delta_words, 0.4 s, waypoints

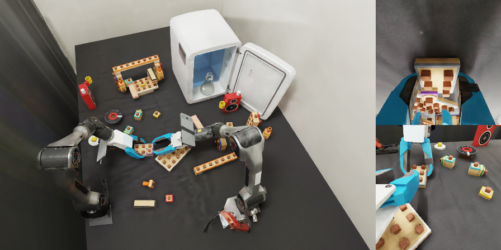R -140 967 447, -94 33 -6, -6 0 100, 41. L -215 1012 458, 50 86 3, -5 0 100, 61. Camera 1030, 1 86 51, 100 -1 0

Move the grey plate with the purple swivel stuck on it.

R left 21 down 27 near 4 tipright 1 close 1 L tipaway 0 close 40
